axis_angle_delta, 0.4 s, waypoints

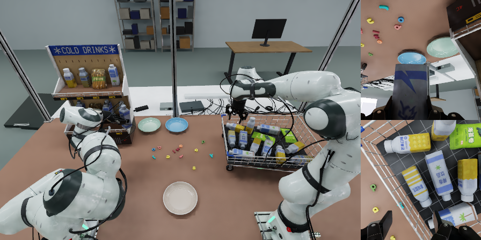R 512 -374 303, 1 -1 -100, -63 -78 0, 67. L 502 317 343, 61 -53 -58, 65 76 -1, 49. Camera -361 8 996, 79 -3 -61, -4 -100 0

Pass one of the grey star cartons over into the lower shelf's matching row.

right position: 1.1 -8.8 -9.7; rotation: 0.01 0.01 1.00 18.4; gripper: 6.7
left position: 0.9 17.5 -4.9; rotation: 0.14 0.08 0.99 16.2; gripper: 0.9
